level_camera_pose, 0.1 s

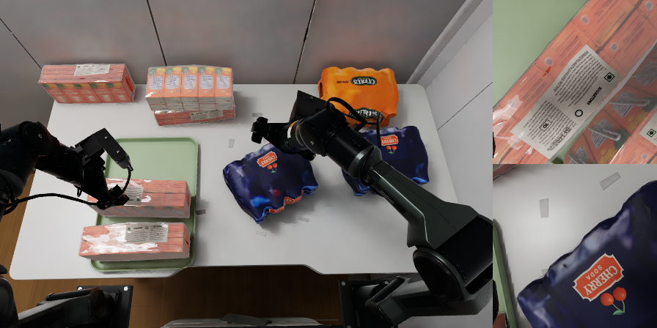R 87 659 349, -25 89 38, 93 33 -17, 100. L -282 672 242, 27 96 5, 67 -15 -73, 100. Camera 862, 2 92 40, 100 -2 0
R522665337475589538593533483100 L430668310527596505567485427100

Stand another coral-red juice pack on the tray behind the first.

R525666337478590537594530481100 L429669312517598504552494415099
